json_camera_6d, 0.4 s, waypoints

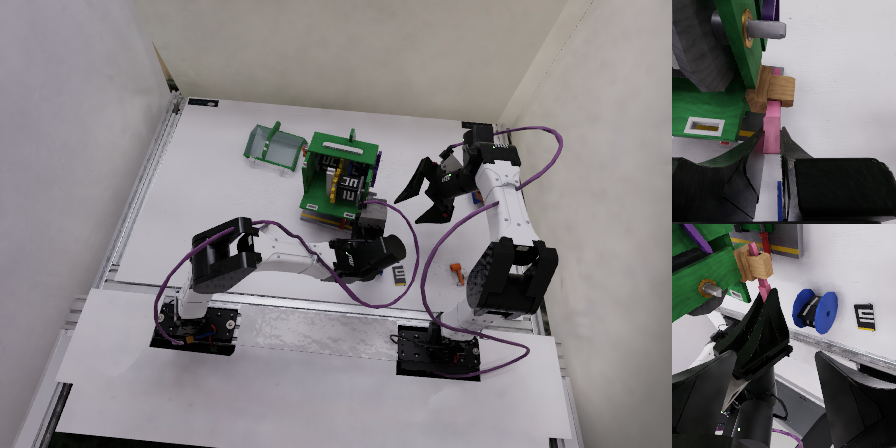R 178 -38 842, -59 19 78, 70 59 39, 77. L 83 -5 917, 14 -71 69, 99 13 -6, 15. Camera 922, 2 -47 -88
{"right": {"position": [0.178, -0.038, 0.842], "rotation": [0.388, -0.781, 0.489, 0.704, 0.594, 0.390], "gripper": 0.077}, "left": {"position": [0.083, -0.005, 0.917], "rotation": [0.046, -0.690, -0.722, 0.989, 0.133, -0.063], "gripper": 0.015}}

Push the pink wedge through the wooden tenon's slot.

{"right": {"position": [0.187, 0.007, 0.864], "rotation": [0.684, -0.579, 0.443, 0.616, 0.784, 0.075], "gripper": 0.077}, "left": {"position": [0.081, -0.004, 0.914], "rotation": [0.042, -0.688, -0.724, 0.990, 0.126, -0.062], "gripper": 0.030}}
